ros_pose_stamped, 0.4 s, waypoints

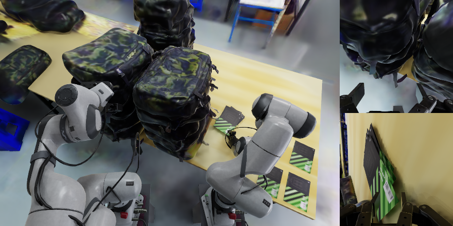R 449 -414 34, 82 4 -57, -57 -2 -82, 40. L 345 298 520, 44 -3 -90, 0 -100 3, 88. Camera -126 1 1250, 53 1 -85, 1 -100 -1
right_pose: {position: {x: 0.4491, y: -0.4142, z: 0.0335}, orientation: {x: -0.640, y: 0.612, z: -0.319, w: 0.337}}
right_gripper: {position: 0.0402}
left_pose: {position: {x: 0.3448, y: 0.2978, z: 0.5204}, orientation: {x: 0.974, y: 0.005, z: 0.224, w: 0.017}}
left_gripper: {position: 0.0883}

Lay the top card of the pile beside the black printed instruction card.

right_pose: {position: {x: 0.4480, y: -0.4152, z: 0.0309}, orientation: {x: -0.640, y: 0.614, z: -0.318, w: 0.335}}
right_gripper: {position: 0.0403}
left_gripper: {position: 0.0884}
